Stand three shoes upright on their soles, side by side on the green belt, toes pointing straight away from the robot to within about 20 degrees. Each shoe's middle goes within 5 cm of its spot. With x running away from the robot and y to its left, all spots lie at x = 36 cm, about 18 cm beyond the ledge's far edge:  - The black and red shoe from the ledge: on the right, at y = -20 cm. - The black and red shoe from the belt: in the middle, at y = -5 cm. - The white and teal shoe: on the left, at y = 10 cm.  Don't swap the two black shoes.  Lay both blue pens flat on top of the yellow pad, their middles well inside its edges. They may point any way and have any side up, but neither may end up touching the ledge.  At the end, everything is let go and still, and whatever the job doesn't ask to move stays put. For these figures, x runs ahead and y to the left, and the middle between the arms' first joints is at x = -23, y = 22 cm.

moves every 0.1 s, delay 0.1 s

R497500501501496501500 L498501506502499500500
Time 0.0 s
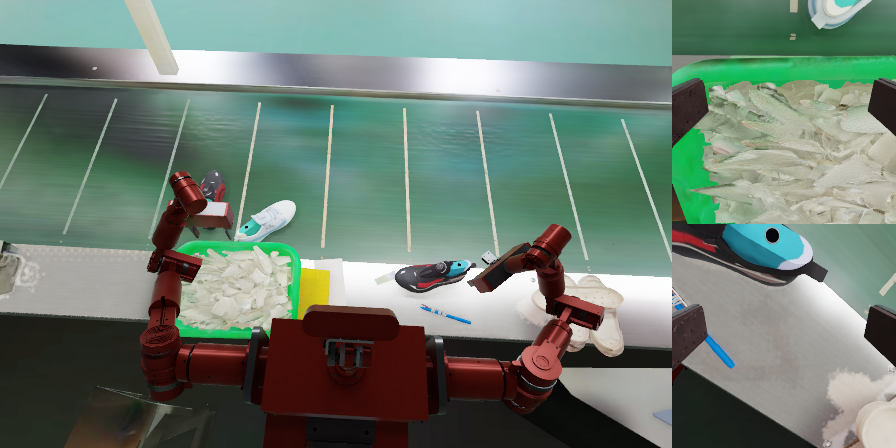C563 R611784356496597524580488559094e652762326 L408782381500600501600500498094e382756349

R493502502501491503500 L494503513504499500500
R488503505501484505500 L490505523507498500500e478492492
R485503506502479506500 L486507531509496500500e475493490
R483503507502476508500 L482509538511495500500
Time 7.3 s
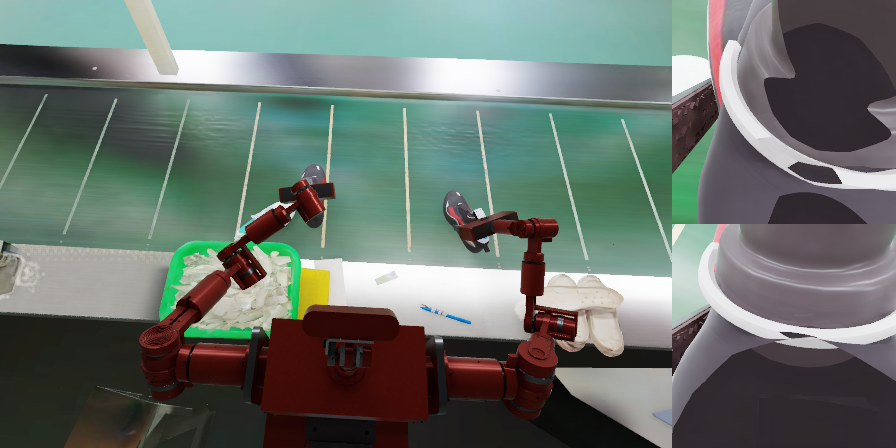C563 R614809412483585549594500533076e641779319 L484795424506590544599489509076e432755354

R512514523501517500490 L549527484
R510524517501514500490 L547532483500501499490
R505524509500508500490 L537537486
R501520503 L527540490
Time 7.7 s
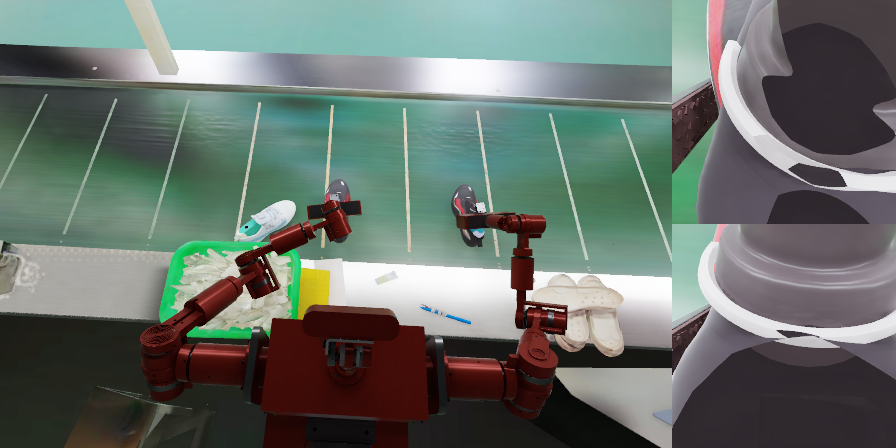C563 R620816421495585552600500510076e636780322 L504808417507590543599488508076e443756350

R500515501 L513532495
R500512500 L504523498e501510495
R500509500 L501516500e500510495
R500507500 L500511500e500508496
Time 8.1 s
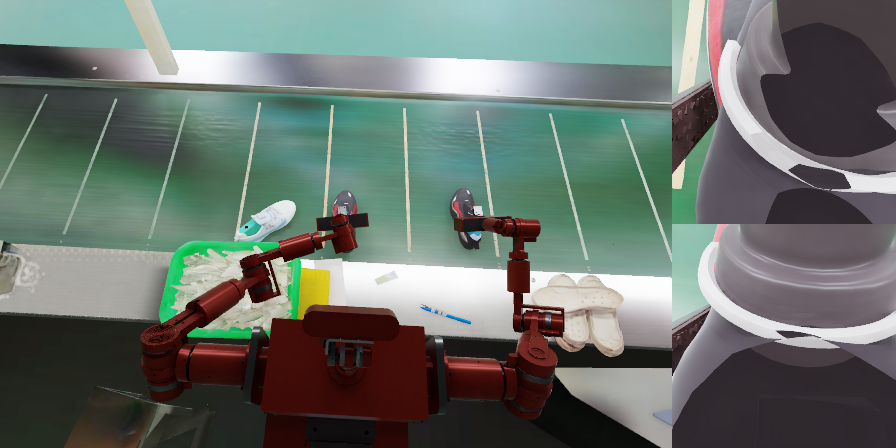C563 R620823421496585552600500509076e635782320 L509821415507590543599488508076e446757348

R500503501 L500505500e499507496
Le499506497
Le499505498
Le499505498
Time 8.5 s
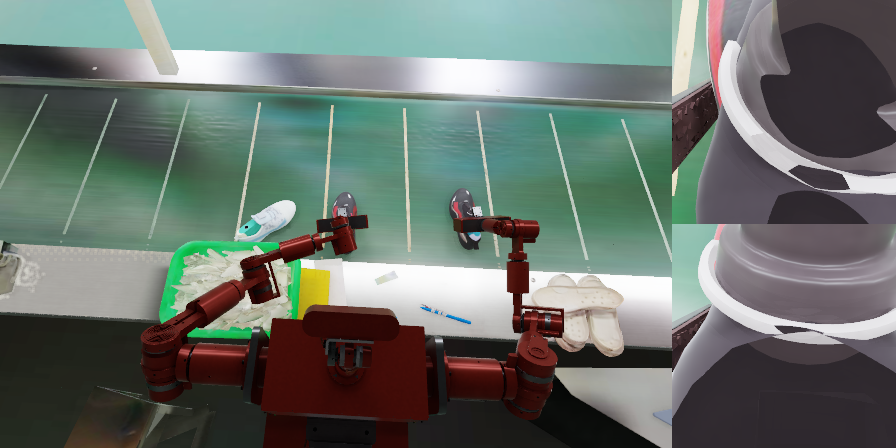C563 R620823422496585553600500509076e635782320 L509823415507590543599488508076e446758347

R500500500500500500519 L500500500500501499519
R500500500500500500519 L500500500500500499519
R500500500500500500513 L500500500500500500512
hold
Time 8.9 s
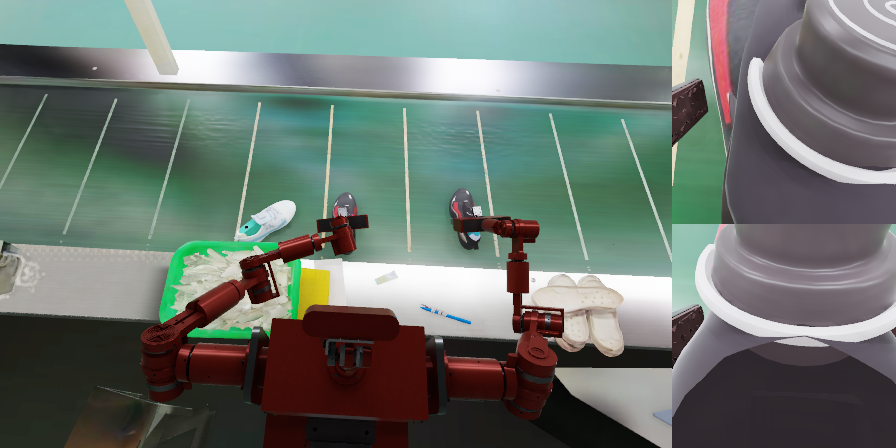C563 R620823422496585553600500509095e635782320 L510822415508589544599487507094e445758348

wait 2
R501491498 L500494500
R501482497 L500489499
R502466496501500500500 L501478497501500500500e502500499
R503454493502500500500 L501469496e502497501
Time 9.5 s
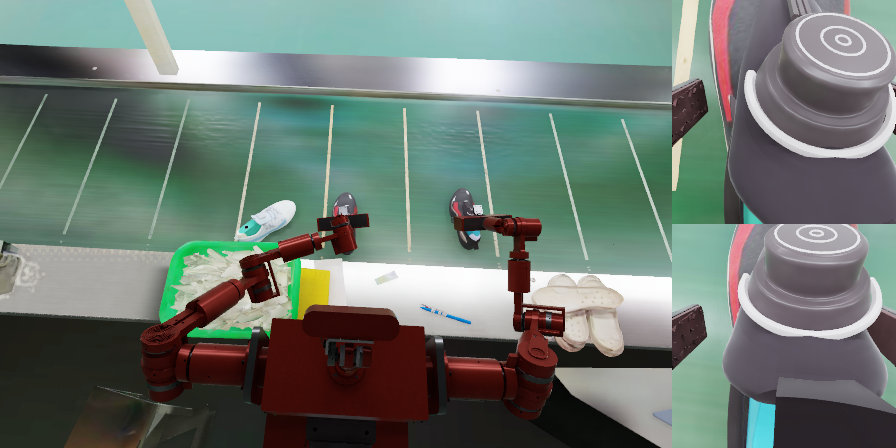C563 R619817421495585553600500509095e636780321 L510818415508589544599487507094e445757348

R499446492 L502461495502500500500
R496443491502500500500 L502455495
R474459493 L495456495501501500500
R452478493500500501500 L488456494502504501500
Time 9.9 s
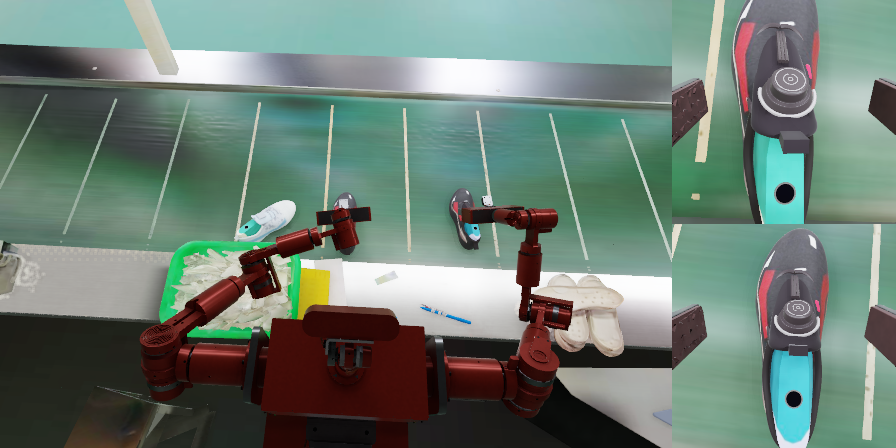C563 R617795418495583556600500509095e637775327 L510801412509588546599487506094e444753350

R441491494 L472472495502509501500
R440498496500500501500 L458488497502512501500
R439500495499500502500 L451499498501513502500
R439500495 L452502498501514501500e451524497
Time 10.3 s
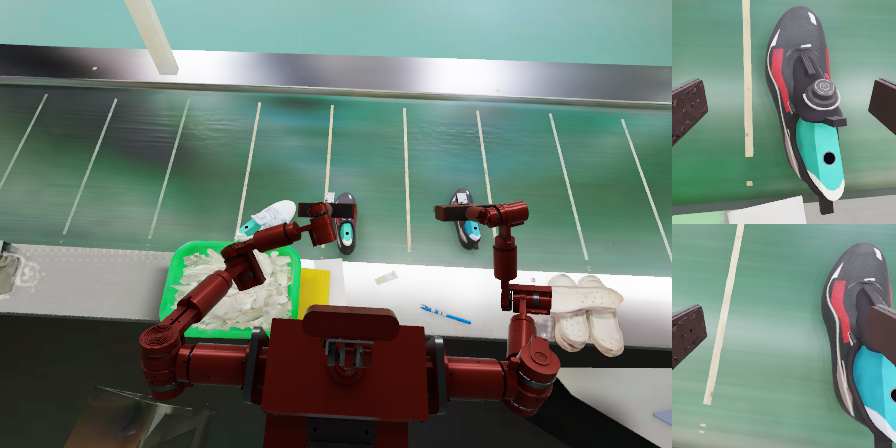C563 R593791416494583555600502508095e624774334 L497790411514587548599489491094e430754354

R439500496 L451504498501513501500e453525491
R439501495500500501500 L452504497501513501500
R439501495499500502500e452499503 L452503498501513501500
R439500495e451496501 L452503498501513501500
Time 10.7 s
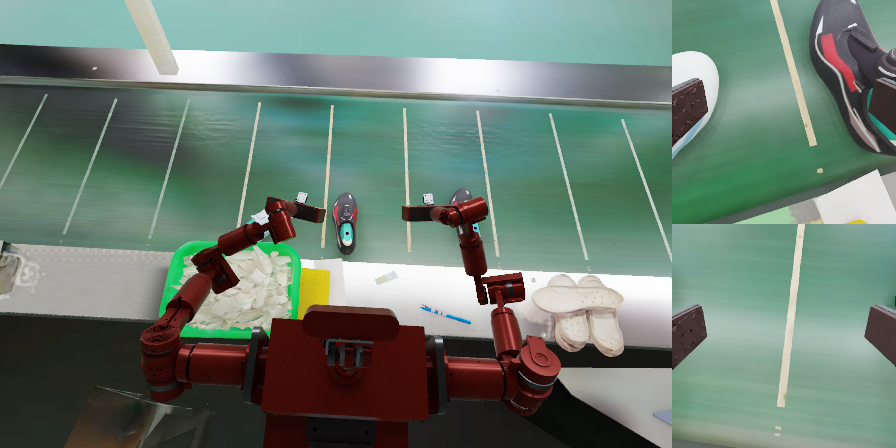C563 R567792415493584554600504508095e606773338 L477791411523586545595491469094e408762352

R438500494499500501500 L452503498502514500500e449507484
R439500495 L452503498502514500500e451505481
R439500495500499502500 L451504497501513501500
R440500495 L452503497501513500500
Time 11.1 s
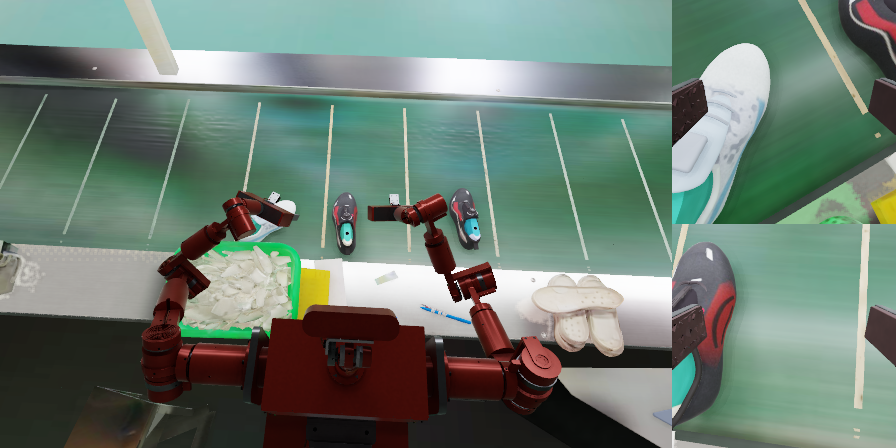C563 R540792414491584553600507507095e586770339 L456792411532585542586493449094e386764346

R443500496499500501500 L458502498501511500500
R444499495 L463502498501510500500
R459499496 L474502498501507500500
R472499497500500501500 L482502498500504500500
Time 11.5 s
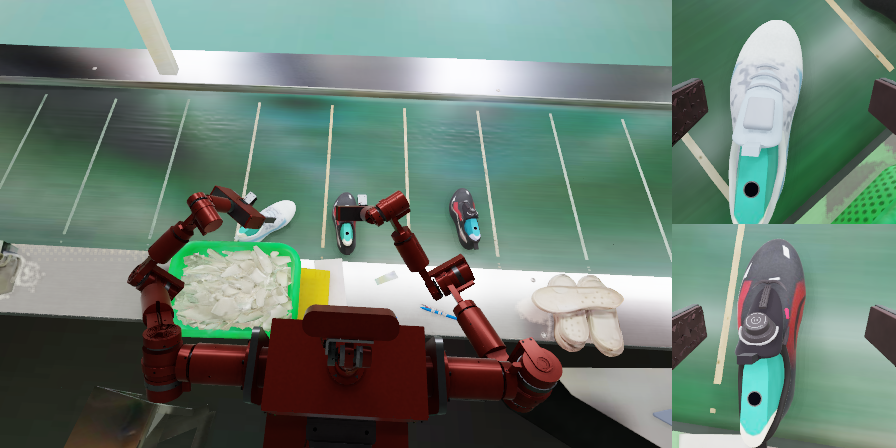C563 R516792412489584552599508507095e571763338 L439793410539584538576494435094e370761339

R487500499 L492500499
R496500500 L498500500
hold
hold
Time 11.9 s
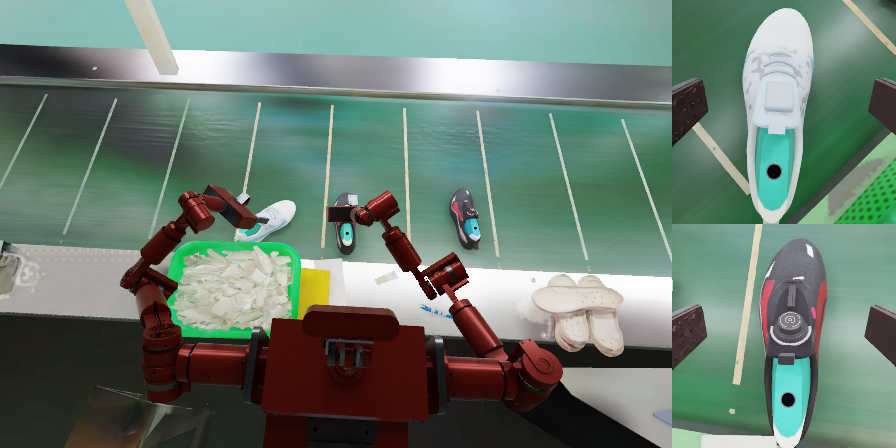C563 R511793412489584552599509507095e567760338 L436793410539584536574495433094e367760337

hold
R500507500500500499500 L500506501499501501500
R500514501500500497500 L500514503497501503500
R499529502501500495500 L501528505495502504500
R498542502501500494500 L502539506494503505500
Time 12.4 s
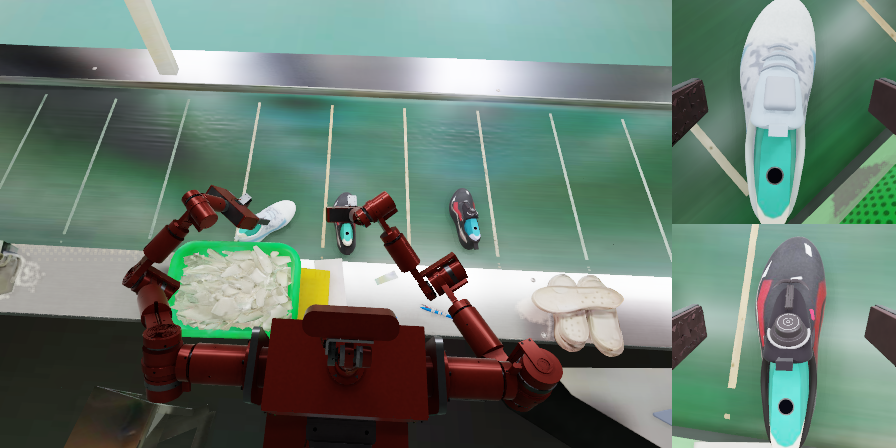C563 R511797413491584553600506507095e567761337 L436798411538587533573494432094e369761338

R498546502500500495500 L502543505496501503500
R498545504 L502544504
R499535503 L501535502
R499526502 L501525502
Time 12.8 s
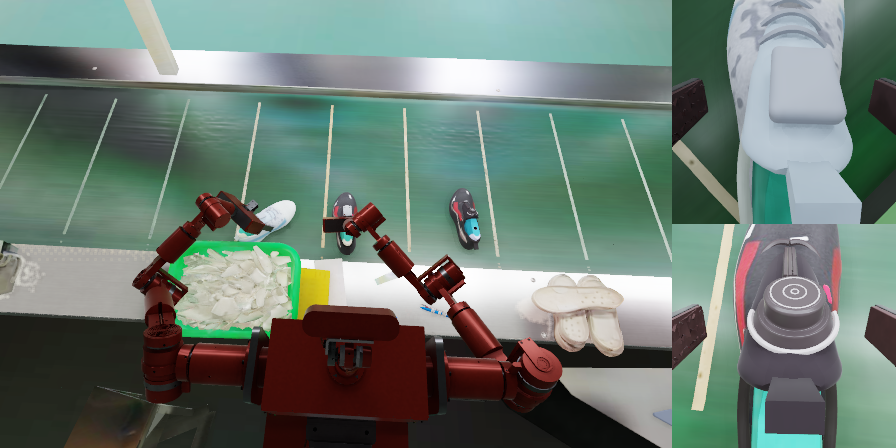C563 R510815415496584554600500507095e567764336 L436816413535589528572494431094e373766338

R499518501 L500517502
R500512501 L500512501
R499506500 L501506500
hold
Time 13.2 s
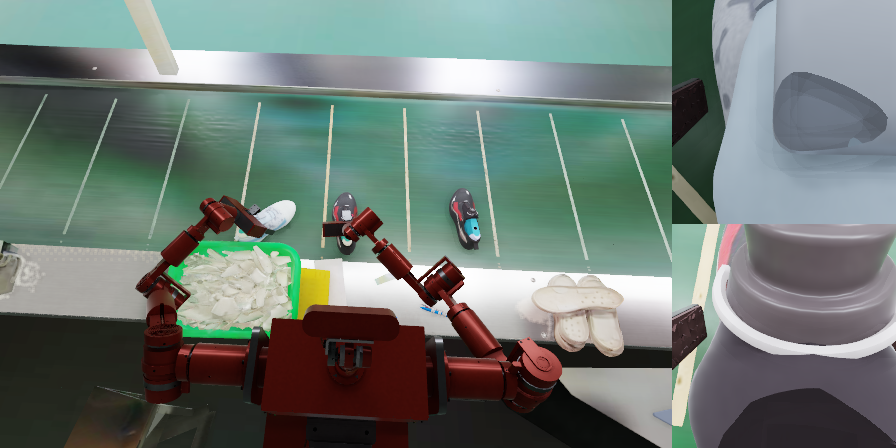C563 R510823415496585553600500507095e567765335 L437823414535589528572494431094e374769337

hold
hold
hold
R500500500500500500460 L500500500500500501460
R500500500500500500460 L500500500500500501460
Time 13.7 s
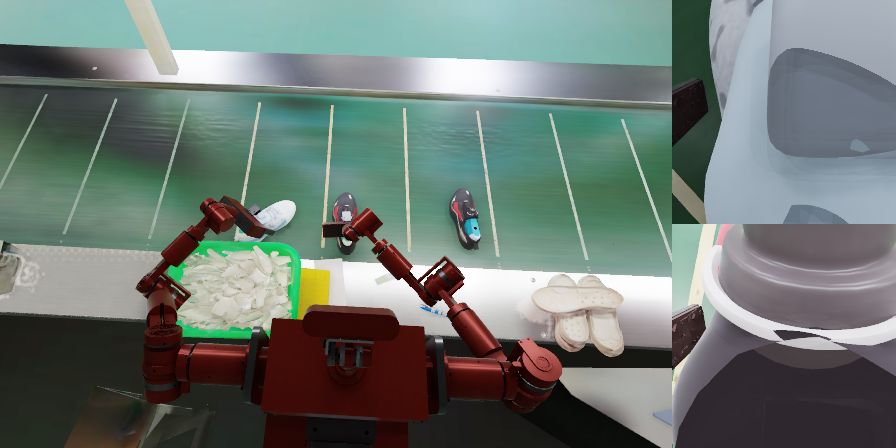C563 R510823415496585553600500507087e567765335 L437823414535589528572494431086e374769337

R500500500500500500460 L499500500500500500460
R500500500500500500460 L500500500500500500460
R500500500500500500460 L500500500500500500460
R500500500500500500460 L500500500500500500460
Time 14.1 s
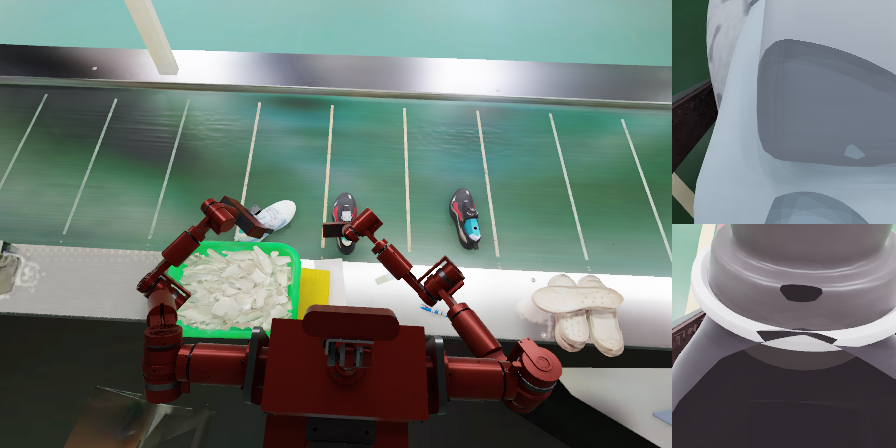C563 R510823415496585553600500507077e567765335 L437823413534590528572494431077e374769337

R500496500 L500496500
R500492500 L500492500
R500485500 L499485500
R500478501 L500478501
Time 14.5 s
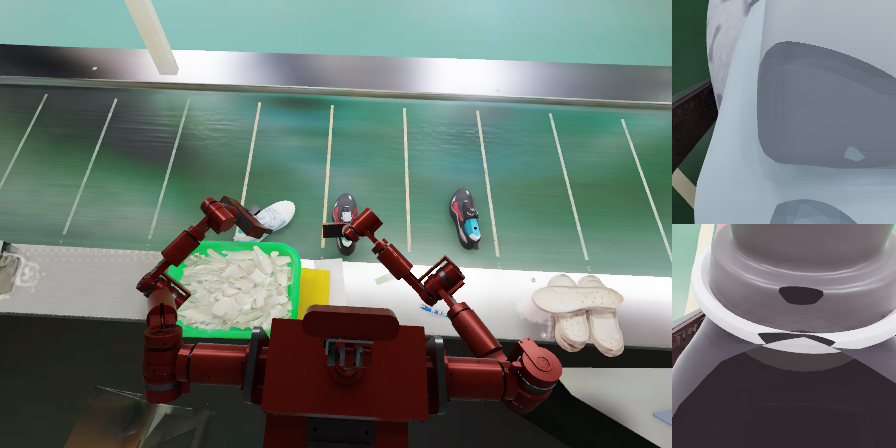C563 R510822414497585552600500507077e567765335 L436822413534590527572494431077e374768337

R500482502 L500482501
R500488501 L500488501
R500493501 L500494501
R499497501 L501498501
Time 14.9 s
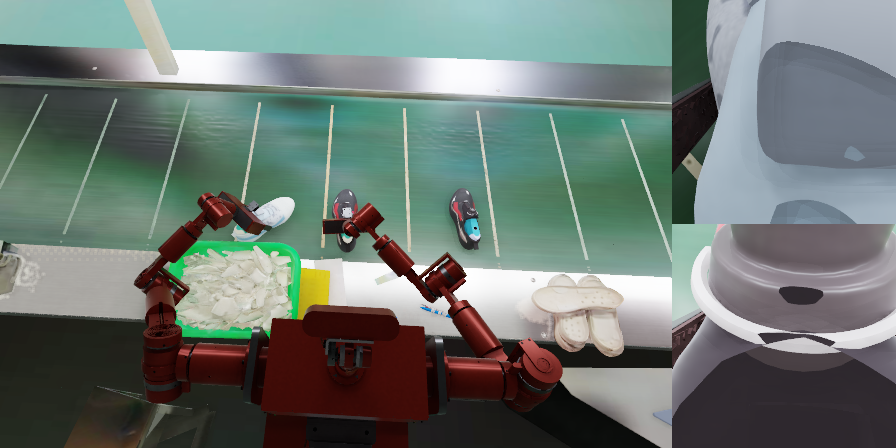C563 R510816414497585552600500507077e568763337 L436816413533590528572494431077e374766339

hold
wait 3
R509500502 L508498503500498500490
R519500504 L516497506500495500490
R534500506 L532494511500490499490
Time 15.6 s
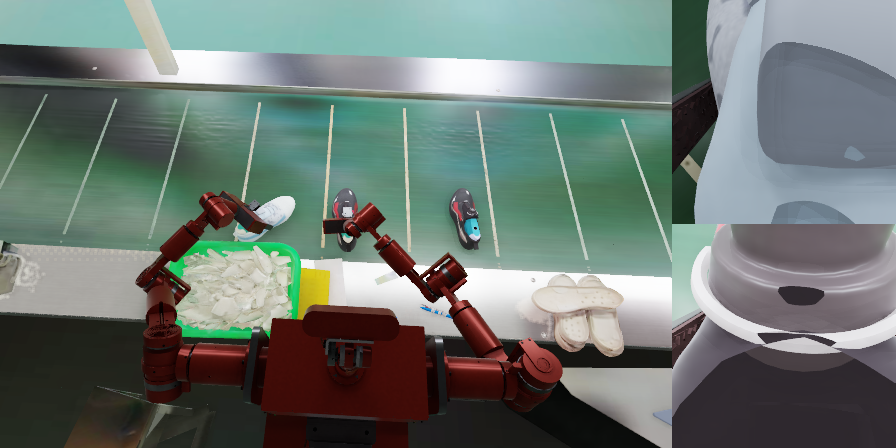C563 R512815414496585553600500508077e570764337 L438815414533590528574494433077e377766340

R545500507 L545492514500486499490
R553501508 L554490515500484499490
R556502508500499500490 L557490514499483499490
R556502509 L560491511500483498490
